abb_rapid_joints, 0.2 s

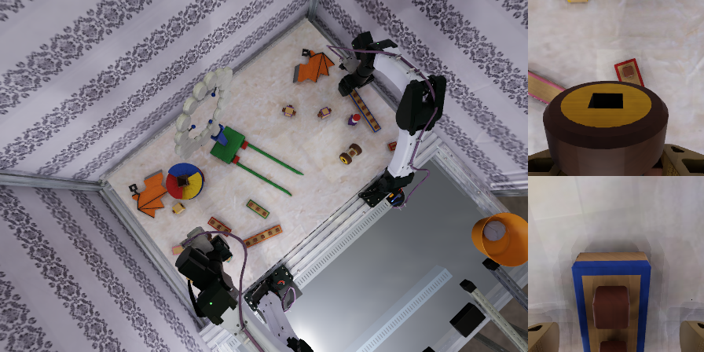R joints -25 128 99 -61 -1 -14, 389 -481 15, 0 0 -100, -18 -98 0, 66. L joints 9 67 62 -59 4 9, 271 325 179, 43 -1 -90, -4 -100 -1, 42. Camera 259 98 950, 9 -6 -99, -65 -76 -1
T_ROB_R: MoveAbsJ [-25.2,128.2,99.4,-60.7,-0.8,-14.4], vmax, fine, tool0;
T_ROB_R: g_MoveTo 66.2;
T_ROB_L: MoveAbsJ [8.8,67.3,61.6,-59.0,4.1,8.5], vmax, fine, tool0;
T_ROB_L: g_MoveTo 42.2;

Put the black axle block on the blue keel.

T_ROB_R: MoveAbsJ [-25.1,128.3,99.0,-60.8,-0.8,-14.2], vmax, fine, tool0;
T_ROB_R: g_MoveTo 65.3;
T_ROB_L: g_MoveTo 0.0;
